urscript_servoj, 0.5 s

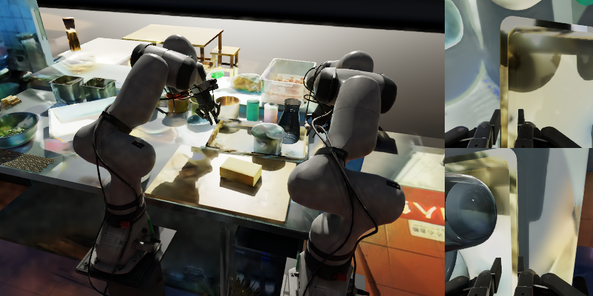R joints -2 52 7 -72 16 122 -12, 746 -209 76, -1 31 -95, 8 -95 -31, 24. L joints -11 50 19 -78 -42 121 20, 736 262 73, 4 -35 -93, 8 -93 36, 25. Camera -651 -212 865, 80 25 -54, 29 -96 0
servoj([-0.0434, 0.9059, 0.1141, -1.2585, 0.2714, 2.1322, -0.2105]) # right
rq_move(186) # right
servoj([-0.1902, 0.8735, 0.3231, -1.3688, -0.7274, 2.1056, 0.3450]) # left
rq_move(185) # left

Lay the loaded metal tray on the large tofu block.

servoj([-0.0466, 0.9427, 0.1238, -1.2313, 0.2744, 2.1243, -0.2128]) # right
rq_move(187) # right
servoj([-0.1898, 0.9117, 0.3221, -1.3194, -0.6920, 2.0991, 0.3172]) # left
